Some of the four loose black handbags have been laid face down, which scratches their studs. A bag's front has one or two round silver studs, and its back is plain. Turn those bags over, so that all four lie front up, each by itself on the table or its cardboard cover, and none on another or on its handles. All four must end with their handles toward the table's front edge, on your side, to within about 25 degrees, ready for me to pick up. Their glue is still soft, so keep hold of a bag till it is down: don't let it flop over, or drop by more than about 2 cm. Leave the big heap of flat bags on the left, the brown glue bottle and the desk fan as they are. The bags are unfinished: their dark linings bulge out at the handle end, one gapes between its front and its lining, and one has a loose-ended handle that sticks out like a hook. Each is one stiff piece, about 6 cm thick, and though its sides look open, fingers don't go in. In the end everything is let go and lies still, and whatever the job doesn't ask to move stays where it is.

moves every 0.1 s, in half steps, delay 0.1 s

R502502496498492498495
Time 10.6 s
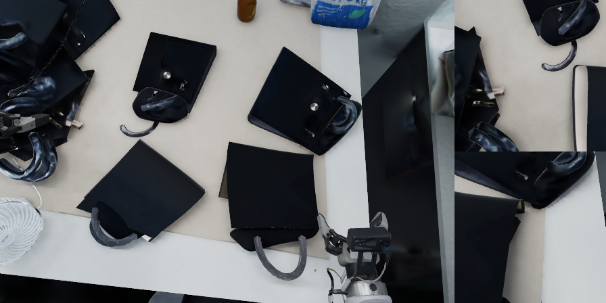C573 R565679273499526597600499501121e559657133 L403643322544557570584502446121e378646212

R503504490494484497495
R510506483489476493487
R512506479489468491490
R514506479489466489485
R514510477487468487490
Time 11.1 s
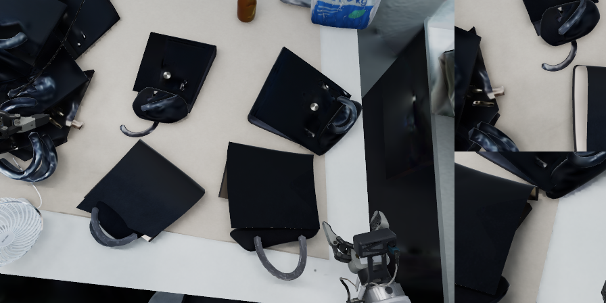C573 R566680270481533593598496522106e568654133 L403643322544557570584502446121e378646212

R510508477487468487485
R508508477487468487490
R504510476485468485485
R502510476485468485490
R496508476485468485486
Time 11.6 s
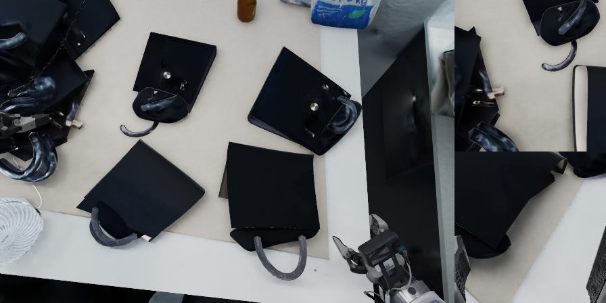C573 R566682263459546579586491550084e585648135 L403643322544557570584502446121e378646212

R494508476484468483490
R488508475482468484486
R486508475481470486490
R481506474481470486486e574444541
R477506474480472484490e575438547
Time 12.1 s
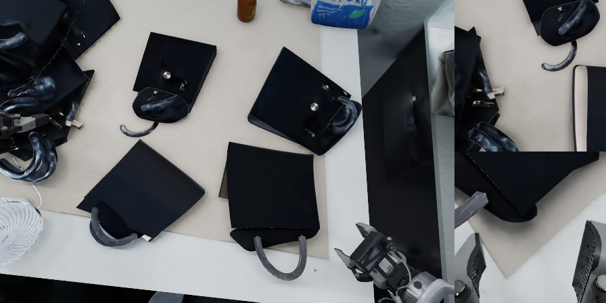C573 R563684257447563557568492572063e601640143 L403643322544557570584502446121e378646212

R471510471478472482490
R467508471476470484494
R465506471477470486500
R465506473476472484500
R461506472476472484500
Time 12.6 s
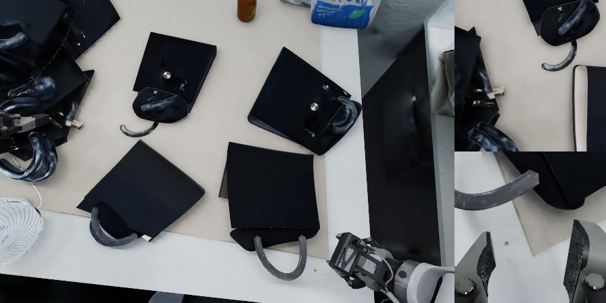C573 R556686250446579529549501587051e616624159 L403643322544557570584502446121e378646212

R459506472476472484500
R459508472474472484500
R461508470474472484500
R467510469474472484500e481394642
R469510473479478486500
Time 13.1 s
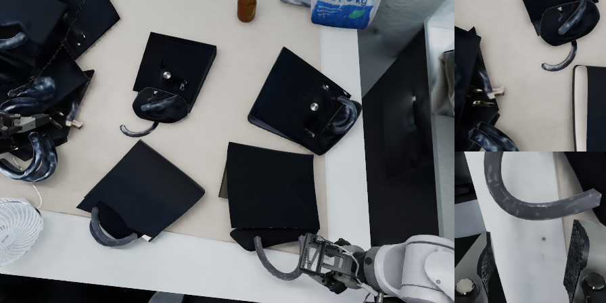C573 R545687243451587500530517594051e624599189 L403643322544557570584502446121e378646212

R474510480483482490500
R485506487489490495500
R489504491492492497500
R485502489492492497500
R485502489492492497500
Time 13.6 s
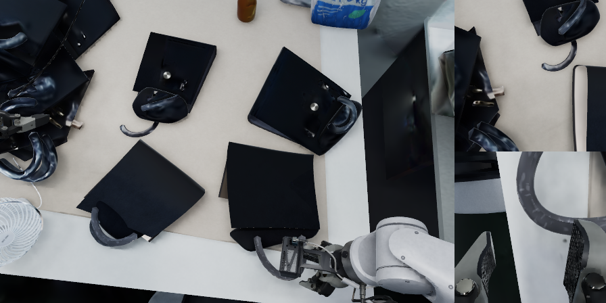C573 R540688239457589484521527594051e618589207 L403643322544557570584502446121e378646212

R487502491492492497500
R489504491492492497500
R487504491492492497500
R489502491494494497500
R494502497
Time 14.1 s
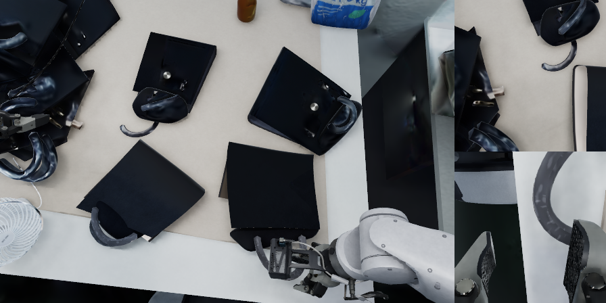C573 R536688237460588475516533593051e614587215 L403643322544557570584502446121e378646212

hold
hold
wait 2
R494528497
R487558493
R491550489
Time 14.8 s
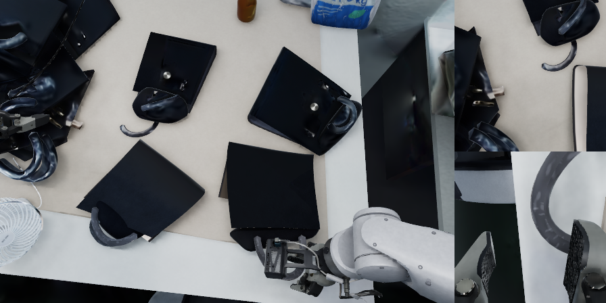C573 R535692237461589475515533593051e612588218 L403643322544557570584502446121e378646212

R493544489
R491546495
R493538491
R493532491
R495528492
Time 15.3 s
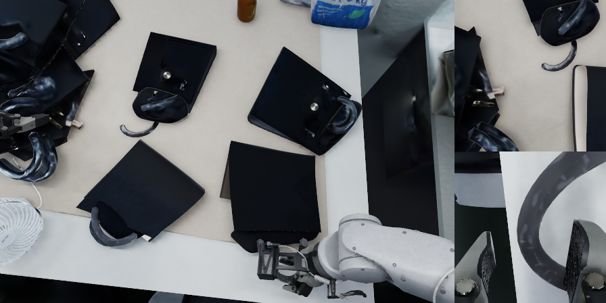C573 R533703235461589475515533593051e610594225 L403643322544557570584502446121e378646212

R497524492
R497514494498498500484
R500506496498498500484
R500504496498498500460
R500504496500500500464
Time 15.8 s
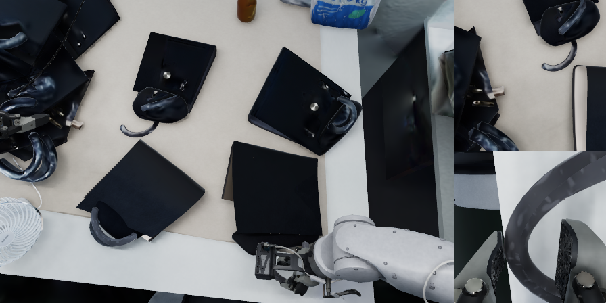C573 R532706235461588474515534593036e609596227 L403643322544557570584502446121e378646212

R502502498500500498466
R502500498500500498467e494490505
R504484500500500500467
R504470500
R502476502
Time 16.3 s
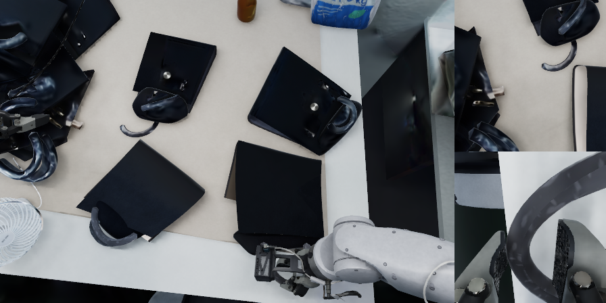C573 R532705234461588474515534593033e608595227 L403643322544557570584502446121e378646212

R498490502
R500498500500500500470
R500498500500500500471
R500498500500500500471
hold
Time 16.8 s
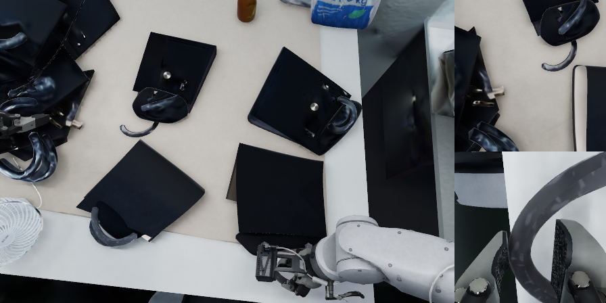C573 R532703234461588474515534593030e609593225 L403643322544557570584502446121e378646212

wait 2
R519498492500492500490
R539498482500484500490
R556498477500476498490
R566498476500472498490
R553498483500478500490
R551496489500478500490
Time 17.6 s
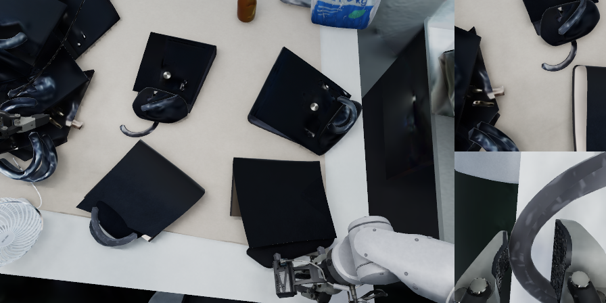C573 R544702229468589467497534594030e612592220 L403643322544557570584502446121e378646212

R563494490500470500490
R546496496500480502490
R544496500502480502490
R560496500502470500490
R567496508500466500490e489472509
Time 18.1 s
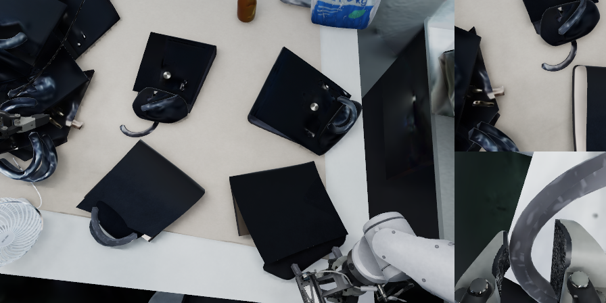C573 R558701227477589460474534590029e615591215 L403643322544557570584502446121e378646212

R564496514500466500490e460438544
R566496522500462496490
R563496528500462496490
R556498539502462498490e458472542
R550498543502462498490e458478544
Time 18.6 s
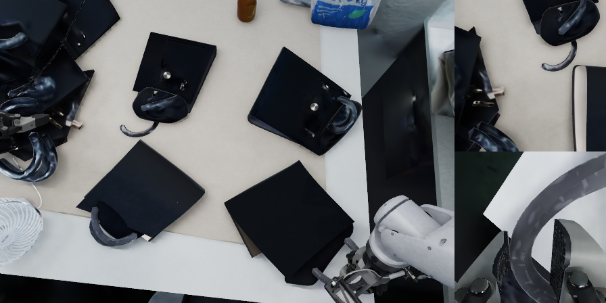C573 R573701231489588454446534577029e608582222 L403643322544557570584502446121e378646212

R541498550500462498490
R535500555500464498490
R524502562500462498490e427484561
R520500566500462498490e416484564
R517498573500460496490
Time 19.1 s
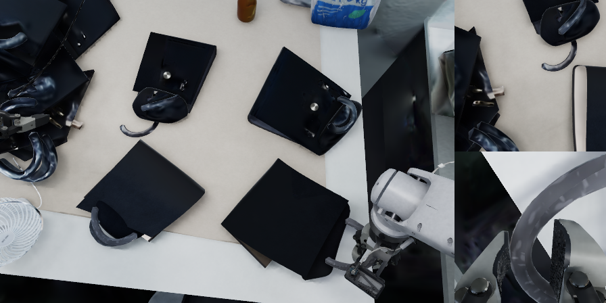C573 R582700245505589454424533556028e596579233 L403643322544557570584502446121e378646212

R511500573500462498490
R502504546500476500490
R498502546500478498490e452506529
R495502559500472500490e447510531
R495502555502474498490
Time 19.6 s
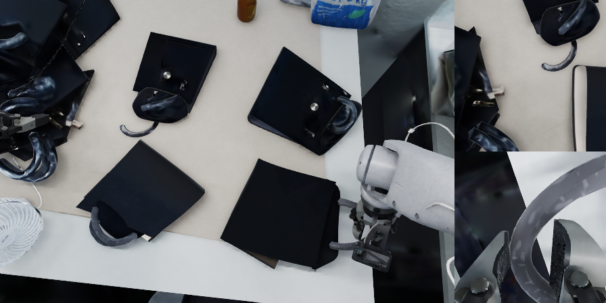C573 R584700259517588457412534534028e582579243 L403643322544557570584502446121e378646212

R496504545500480498490
R494506541500482500490
R491508535500484500490
R490506527500486500490
R492506523500488500490
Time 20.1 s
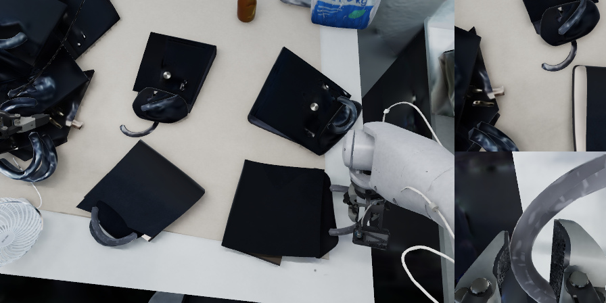C573 R583700270524588460408534520028e575582247 L403643322544557570584502446121e378646212

R493510513500494500490
R496516504
R496518500
R496520498
R494522497
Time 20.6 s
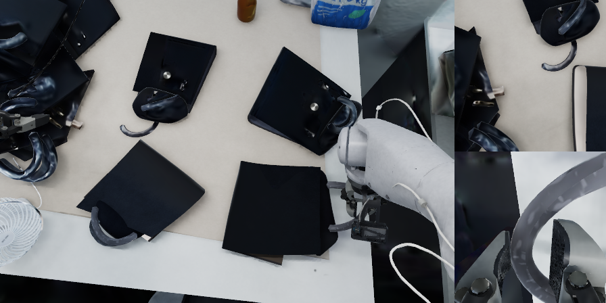C573 R583702273526589462408535517027e573584248 L403643322544557570584502446121e378646212

R491520493
R491514489
R489510489
R489510489
R489510489
R489510489
R489510489
R489510489
R489510489
R489510489
R489510489
R489510489
R489510487
R489510487
R489508489496498502526
R489506489496498502526
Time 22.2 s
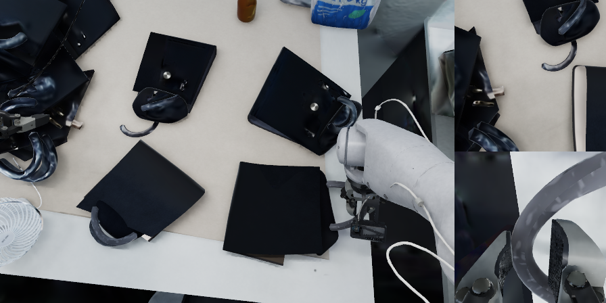C573 R584704274527589462408535517027e573585249 L403643322544557570584502446121e378646212

R491506489496498502522
R496500496500500502505
R494474503
R491448509
R488420521
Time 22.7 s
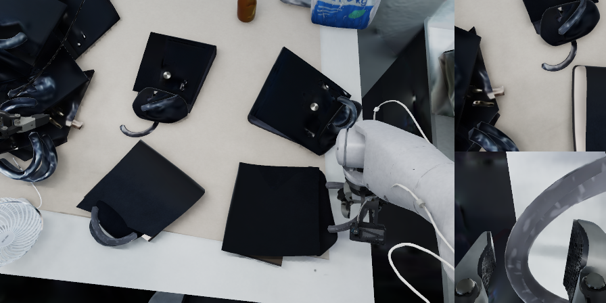C573 R582701272525588461407534517050e573583248 L403643322544557570584502446121e378646212

R484404524
R490438519
R497478510
hold
hold
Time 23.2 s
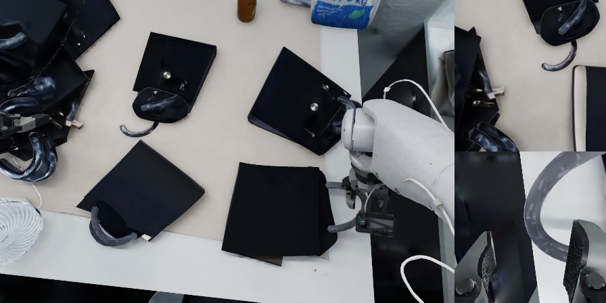C573 R580687276525589462407534517050e572574245 L403643322544557570584502446121e378646212

hold
R495502494505502506500
R489502489511504511500
R484502481520508520500
R480500476527510526500
R477500470527512530506
R473500470525512530506
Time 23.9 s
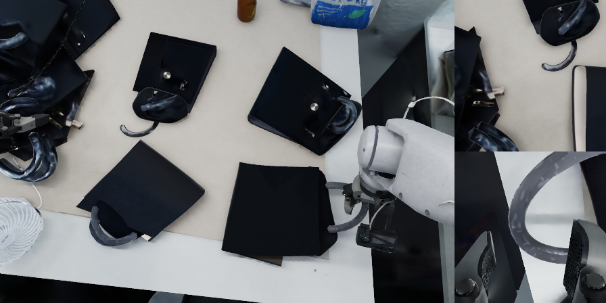C573 R577689272511596476405517525051e583569237 L403643322544557570584502446121e378646212

R475500472525512530507
R477500472527512530500
R477500470525512532505
R473500468525512532500
R475500470525512530500
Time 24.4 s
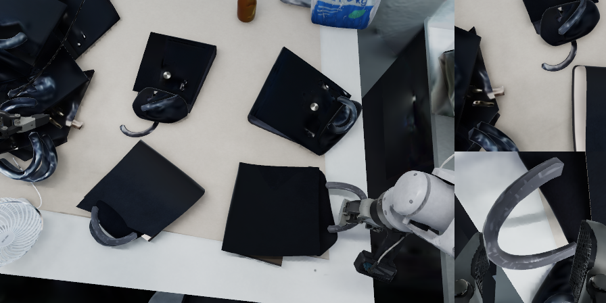C573 R571689266484599500407485534060e602568219 L403643322544557570584502446121e378646212

R473500468523512532500
R473502470523514532506
R471504469523514532506
R469506467521514532506
R469510467521516532500
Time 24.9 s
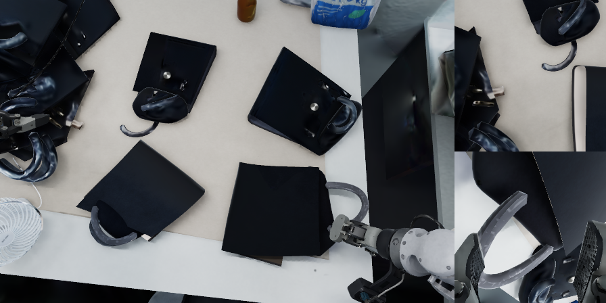C573 R564690259460589523419454536067e616575199 L403643322544557570584502446121e378646212

R469512467521516532505e528548435
R468514463519516530500e521544450
R466514463519518530500
R466516461517518531500
R466518457515520531500
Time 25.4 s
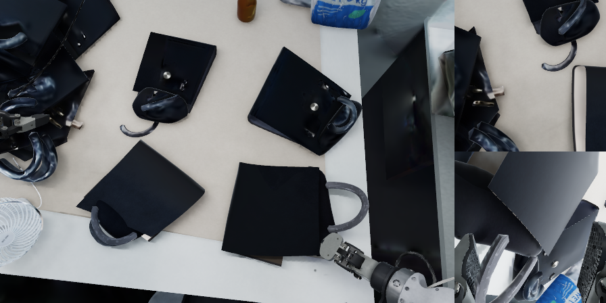C573 R556693251443568546440427533072e622586186 L403643322544557570584502446121e378646212

R464520455515520531500
R464520455513518529500
R470520463510518525500
R477518470508514519500
R486512481503508510500
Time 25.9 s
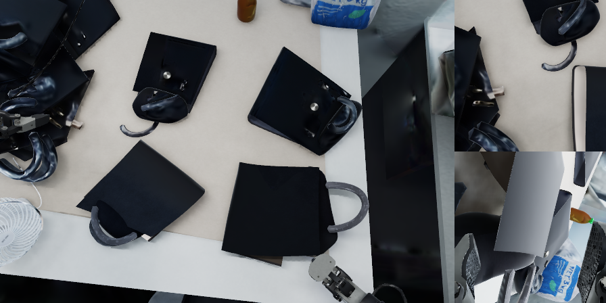C573 R548696243437545564464411528072e624600180 L403643322544557570584502446121e378646212

R491508487503508508500
R489506487505508510500
R488510483503508510500
R491508485503506508500
R491508487503506508500
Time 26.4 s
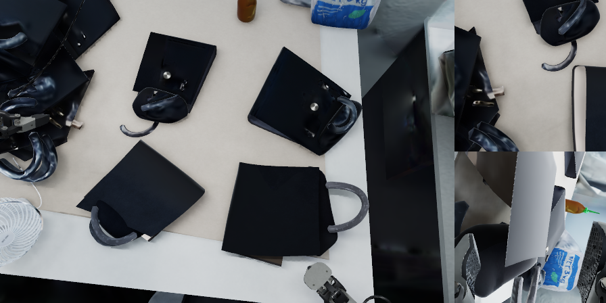C573 R545697239438538569473407526072e624608176 L403643322544557570584502446121e378646212

R491508487503506508500
R491508487503506508500
R493506491502504504500
R498504496
hold
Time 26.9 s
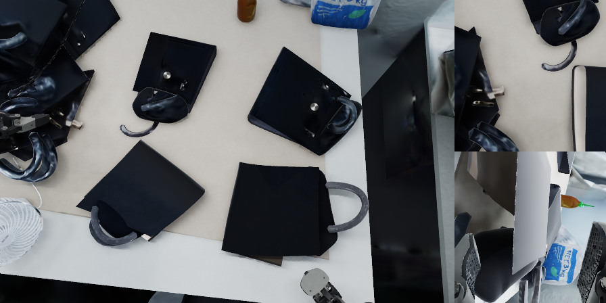C573 R543698237439532573479405524072e623613173 L403643322544557570584502446121e378646212

R502504498
hold
hold
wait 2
R495530507
R489558513
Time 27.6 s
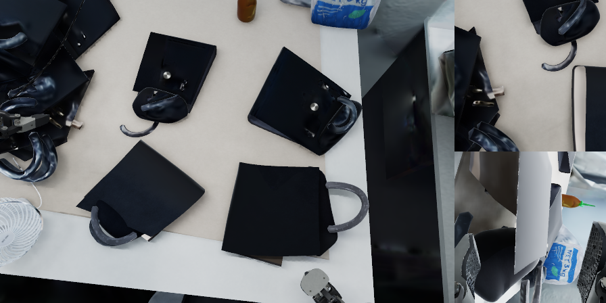C573 R543699237439533572479406525072e623614172 L403643322544557570584502446121e378646212

R490554517
R484542526
R479538532
R474522541
R472510543
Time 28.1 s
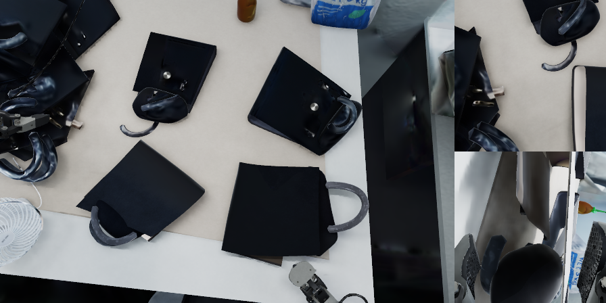C573 R539712241439533572478406526072e618629165 L403643322544557570584502446121e378646212

R470502543
R472500543
R470498543
R470498545
R470498543
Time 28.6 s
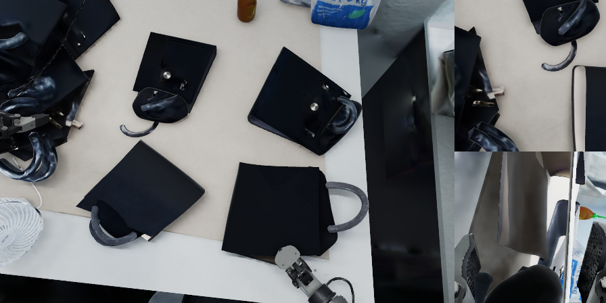C573 R532714250439533572478406525072e613639165 L403643322544557570584502446121e378646212

R470498543
R482490526502500502460
R497482508502500502460
R500462504500500500461
R497448506500500498478
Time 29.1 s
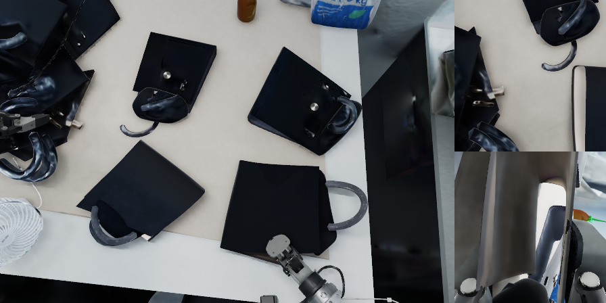C573 R527711256440532573479405525041e611643166 L403643322544557570584502446121e378646212

R488422519500500500473
R483398532502500502475
R487378529506498501466
R494372519506498501466
R497418508504498500466
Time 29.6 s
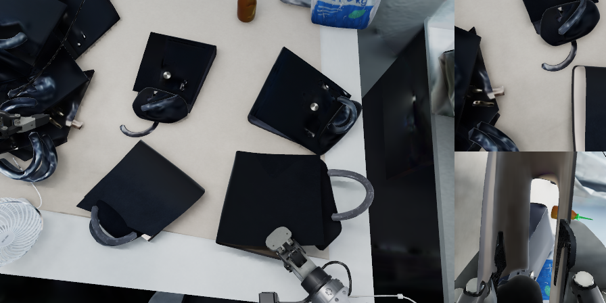C573 R525691260440534573480406527035e616635168 L403643322544557570584502446121e378646212

R496466504
R500494502
R500492504
R500492504
R500492504
R500492504
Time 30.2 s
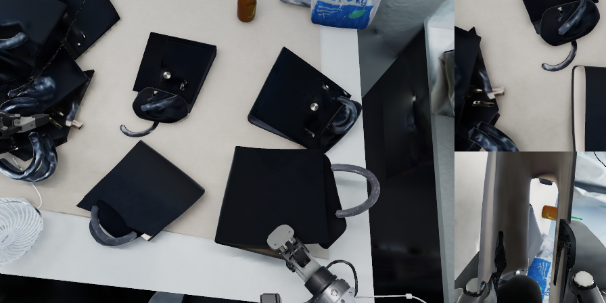C573 R525685260440533572479406526035e619630169 L403643322544557570584502446121e378646212

R498494502
R498496502
hold
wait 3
R509490511492504505490
R520478520485506507490
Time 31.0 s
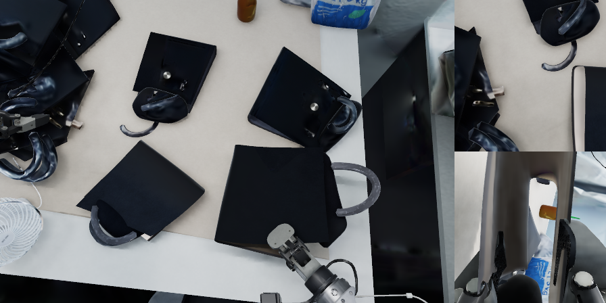C573 R525684261440533573480406527035e619629170 L403643322544557570584502446121e378646212

R533464535479510512490
R540458544473514517490
R545460550474514519490
R545464550476514518490
R547472552478518518490
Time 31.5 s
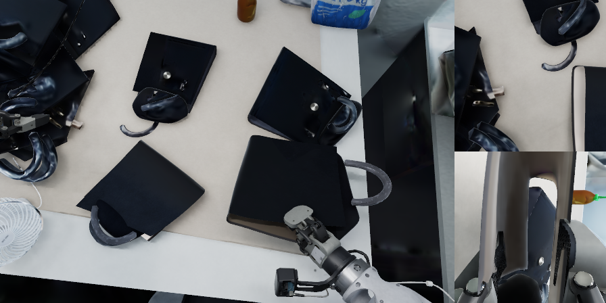C573 R533676270442541570499413550035e622622173 L403643322544557570584502446121e378646212

R545474550478518520490
R541476546476518522490
R541474546476518522490
R536472545478520522490
R532472543478520522490
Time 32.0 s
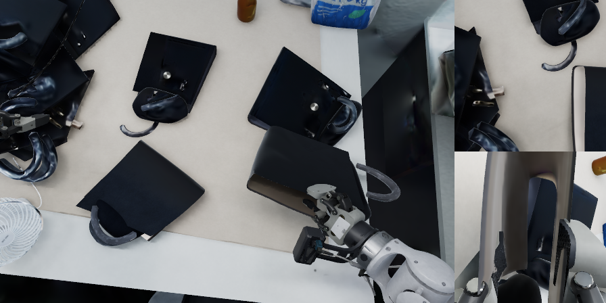C573 R543670281444546569525430567035e623620175 L403643322544557570584502446121e378646212

R525474536478520524490
R523472534480520526490
R519472526480520526490
R514474525478520526490
R510476521478520526490e492528505
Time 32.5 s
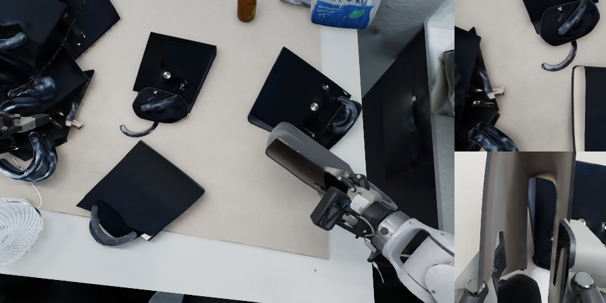C573 R548664288446548569551453572034e622624177 L403643322544557570584502446121e378646212

R508476517480520526490
R503482512480520526490
R503488510480520526490
R499492506481520528490
R498496502481520528490
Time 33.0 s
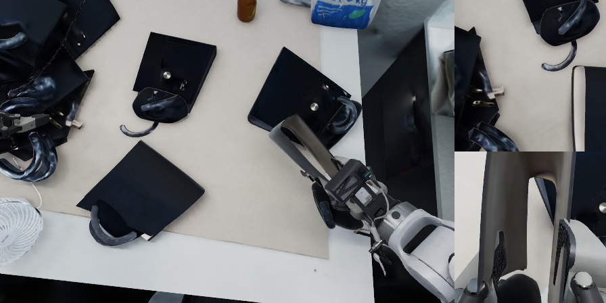C573 R549660291448549569572482567034e620629178 L403643322544557570584502446121e378646212

R496502496481518528490
R495506492479518528490
R495508488479520528490
R495506488479520528490
R497510484481518530490e490516483
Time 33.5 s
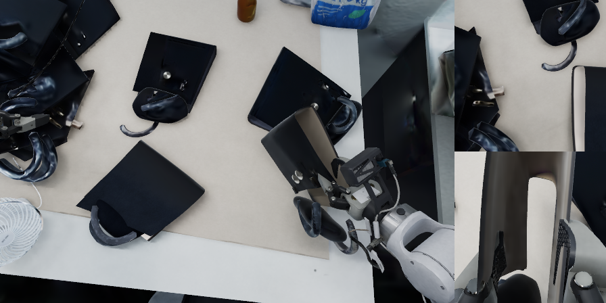C573 R549660290448549570584513553034e619632177 L403643322544557570584502446121e378646212

R498512484481518530490e490518479
R500516484479520530490
R502518484479518528490
R506522481481518528490
R510524481481520530490
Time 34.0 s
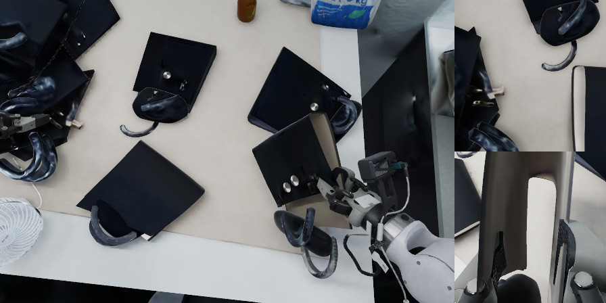C573 R549663287448549570584542533034e617635171 L403643322544557570584502446121e378646212

R516530480479520532490
R518534482481518532490
R527542483481520530490
R528546481479520530490
R535550483479520532490
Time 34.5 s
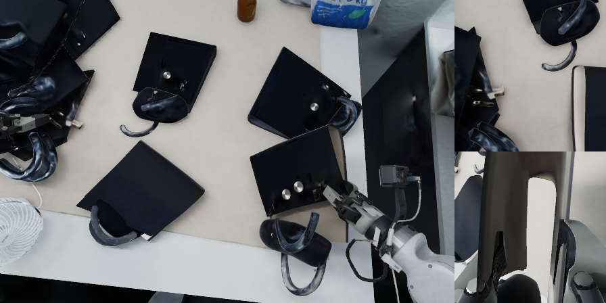C573 R554670283447547571573567510034e612640163 L403643322544557570584502446121e378646212

R537554484481520532490
R541556484481520532490
R541554484481518534490
R545552486481518534490
R547554486483520532490e468526481
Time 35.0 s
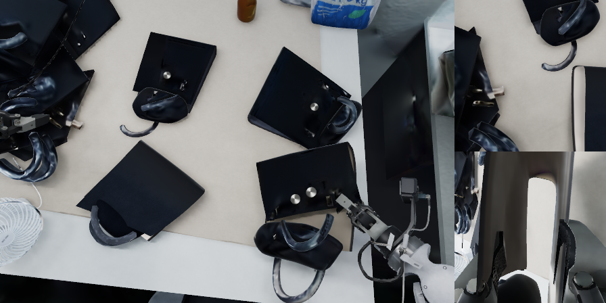C573 R563683279446544572551585487034e606646156 L403643322544557570584502446121e378646212

R549552485485518534490e468528483
R547552486485518536490
R537560492490514527490
R524568496494508517490
R510554497495504511490
